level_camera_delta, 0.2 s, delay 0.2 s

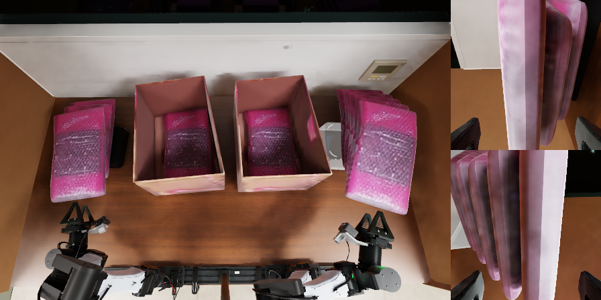R 461 817 66, 28 2 96, 3 -100 1, 63. L -520 935 107, -17 7 98, 1 100 -7, 63. Camera 1064, 0 94 33, 100 0 0

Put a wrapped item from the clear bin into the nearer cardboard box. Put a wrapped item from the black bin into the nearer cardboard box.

R521489548500502498499 L486500557500498498499
